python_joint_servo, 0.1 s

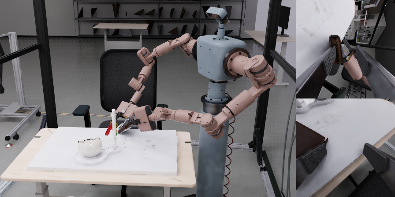R joints -41 46 8 -88 20 24 48, 557 -289 17, 68 38 -62, 50 -86 2, 81. L joints 39 97 -9 -57 153 -14 65, 503 -162 103, 47 -79 -40, 21 -34 92, 43. Camera 1022 1619 933, -32 -88 -34, -94 34 0
right.servo_j([-0.722, 0.808, 0.136, -1.538, 0.350, 0.414, 0.844])
right.gripper.move(0.081)
left.servo_j([0.678, 1.701, -0.150, -0.996, 2.669, -0.251, 1.133])
left.gripper.move(0.043)

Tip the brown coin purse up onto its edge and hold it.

right.servo_j([-0.707, 0.810, 0.114, -1.526, 0.380, 0.378, 0.832])
right.gripper.move(0.082)
left.servo_j([0.687, 1.682, -0.168, -1.042, 2.680, -0.285, 1.136])
left.gripper.move(0.042)
